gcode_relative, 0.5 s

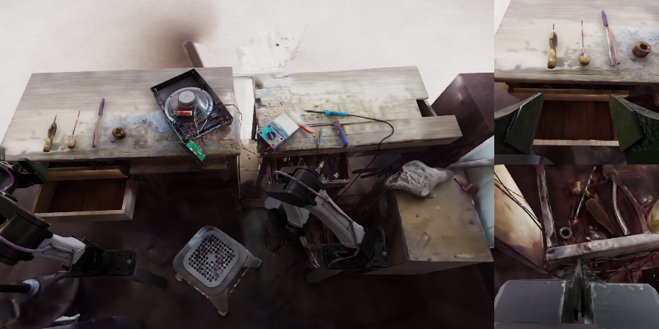R 289 -214 -107, 94 -14 -31, -15 -99 0, 0. L 290 634 143, 97 2 -25, 2 -100 2, 87. Camera -152 -49 933, 47 -2 -88, -3 -100 0

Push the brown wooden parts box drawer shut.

T1 G91 G1 X-0.2 Y0.2 Z-0.1 A0.0 B0.1 C0.1 S0.0
